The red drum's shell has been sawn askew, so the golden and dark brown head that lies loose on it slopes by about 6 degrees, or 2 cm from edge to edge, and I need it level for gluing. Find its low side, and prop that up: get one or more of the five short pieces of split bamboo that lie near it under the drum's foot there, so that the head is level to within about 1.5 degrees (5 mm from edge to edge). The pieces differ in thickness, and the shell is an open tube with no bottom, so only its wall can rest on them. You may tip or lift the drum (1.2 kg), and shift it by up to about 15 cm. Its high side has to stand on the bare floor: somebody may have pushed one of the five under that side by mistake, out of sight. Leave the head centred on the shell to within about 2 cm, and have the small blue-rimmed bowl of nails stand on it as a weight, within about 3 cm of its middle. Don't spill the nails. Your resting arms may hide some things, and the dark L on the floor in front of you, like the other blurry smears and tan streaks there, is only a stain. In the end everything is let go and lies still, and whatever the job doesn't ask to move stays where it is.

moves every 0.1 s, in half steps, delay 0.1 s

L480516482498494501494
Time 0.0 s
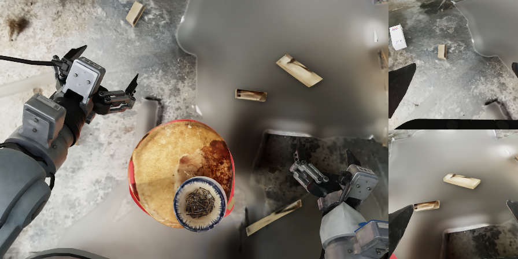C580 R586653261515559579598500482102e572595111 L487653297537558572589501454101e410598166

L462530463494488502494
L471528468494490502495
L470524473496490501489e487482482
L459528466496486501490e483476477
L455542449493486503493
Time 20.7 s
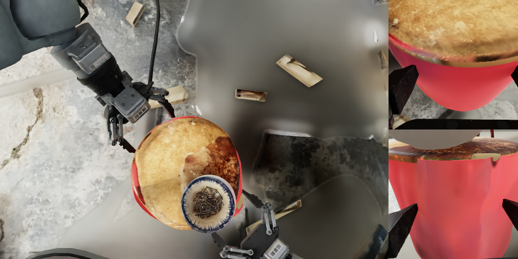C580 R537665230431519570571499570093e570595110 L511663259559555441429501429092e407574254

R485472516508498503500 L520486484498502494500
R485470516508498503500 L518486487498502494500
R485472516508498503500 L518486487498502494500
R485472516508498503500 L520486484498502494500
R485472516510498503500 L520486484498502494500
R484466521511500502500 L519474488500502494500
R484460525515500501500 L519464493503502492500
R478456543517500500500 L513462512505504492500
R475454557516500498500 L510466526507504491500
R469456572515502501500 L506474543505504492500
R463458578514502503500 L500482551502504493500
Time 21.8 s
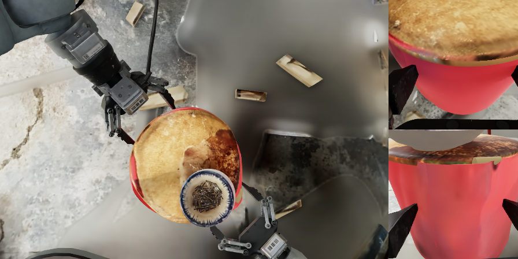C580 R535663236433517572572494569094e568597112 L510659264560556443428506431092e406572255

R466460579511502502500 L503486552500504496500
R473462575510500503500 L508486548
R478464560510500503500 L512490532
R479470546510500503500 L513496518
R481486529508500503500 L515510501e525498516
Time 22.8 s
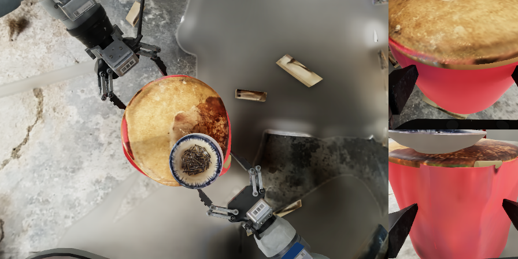C580 R531666250435516574574492567094e566603122 L507663279559557443427508432092e415572261

R483482517508498503500 L517504487
R482480515508498503500 L517504487
R483480513508498503500 L516504485
R483478513510498503500e509502507 L513502484e507496506
R483478511510498503500e511502507 L510500486e505494507
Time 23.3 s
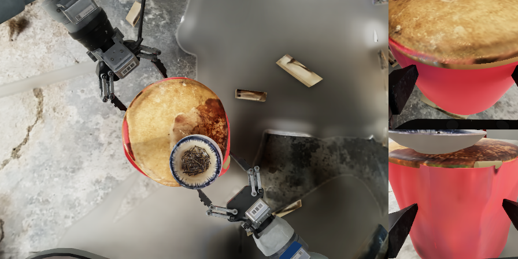C580 R531669249435516574574493567094e567604123 L507665278559557443427508432092e417573261

R485478510508498503500 L508498488
R488482509508498503508 L506498493
R492486507507498502500 L503498497
R495490504505498502514 L500498500499502498507
R498492501504500500506 L496498506499502498507
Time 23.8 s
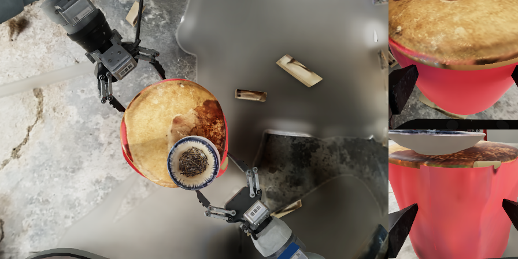C580 R531669249434514574574492567094e568604123 L506666278560556442427509432093e417572261

R498496501 L496500506500500500506
R503498497 L488504509
R509496495 L488502513
R512498491 L485500516
R513500489 L481502518
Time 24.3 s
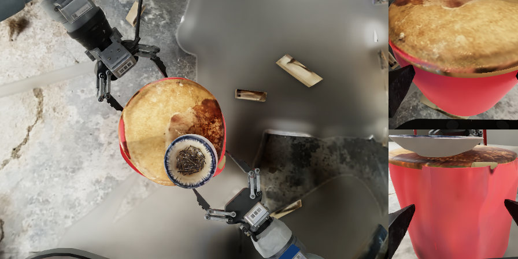C580 R531668248434513574574491567099e568604123 L506665279560555442426509433100e418572262

R508500493 L483502513
R505500496 L488504509e503492507
L489504506e503492507
L487506505
L487506505
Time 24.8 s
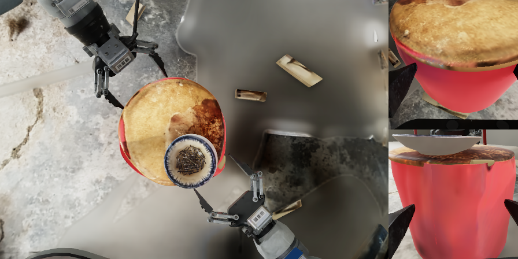C580 R532668247434513574574491567099e569603122 L505664280560555442426509433100e419571263

L487506505
L491504504
L494502502
hold
hold
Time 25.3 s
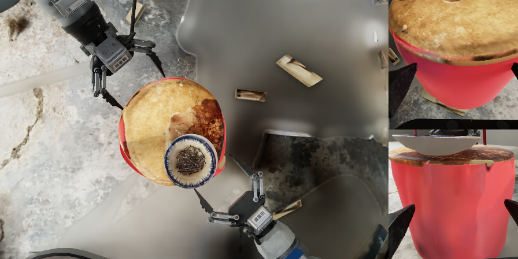C580 R532668247434513574574491567099e569603122 L504665281560555442427509433100e418570263

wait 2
R512494487 L487476511501504504500
R525490471 L476454522502508506500
R534490461 L491432516507508506500
R533488462 L509426496507508506500
R531488463 L518422480506512504500
R527490469 L528432468504512505500
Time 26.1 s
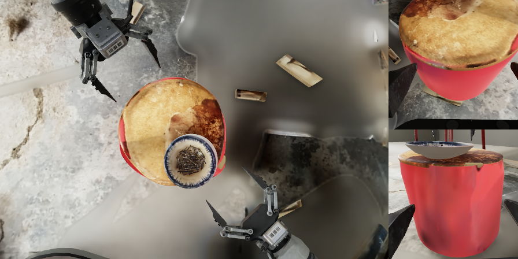C580 R539665240434512574574491567099e573599117 L501652283553561441423506437100e413563265

R522494473e494492485 L534440459505510507500
R520492475e489496487 L536444454505510507500e490454514
R513494489 L525464469503508501500e497460516
R506498498 L523476465503508503500
L527482458505508507500
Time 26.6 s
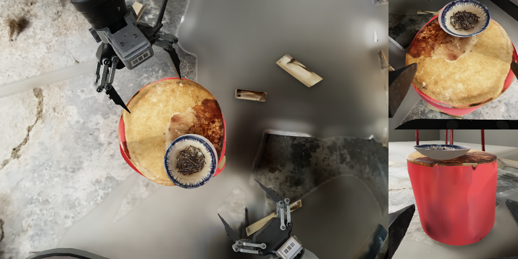C580 R544664234434513574574491567099e573597113 L507640275545566440418503443100e410554267

Re482508505 L536474454503508503500
Re478510504 L533478462503506501500
L518488474501506502500e509478514
L516498479501506502500e514478514
L513508482
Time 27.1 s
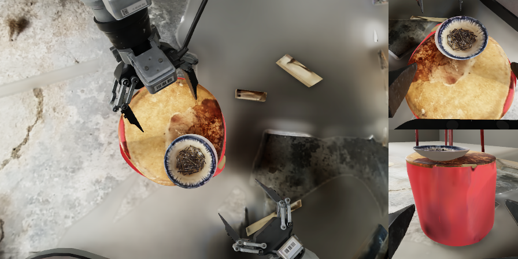C580 R544663234434512574574490567099e571597113 L513637267540569439415502447100e411551269

L512510481503502503500
Re476510505 L511508483
Re472510506 L513506482500504500500
L511506485e514490510
L510508486501502502500e514488510
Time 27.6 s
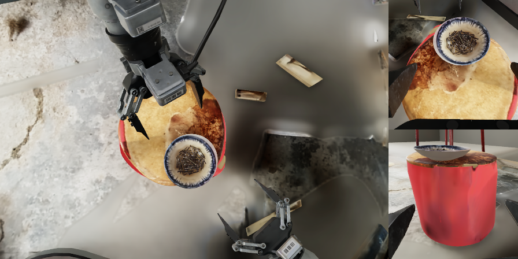C580 R544664234434512574574491567099e568598114 L515639263537570439414501448100e413550271

L505506490
L507500491
Re487506505 L504500494
Re487506505 L503500497
L503500497
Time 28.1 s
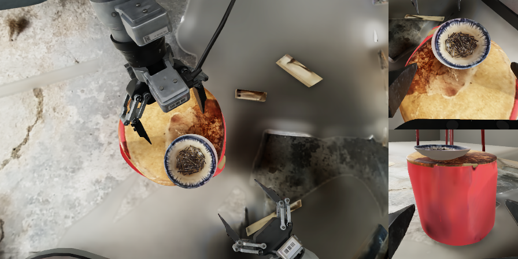C580 R544664234434512574573490567099e567599114 L516640262536571440414500449100e415548272

hold
hold
hold
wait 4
L505518492
L510536486
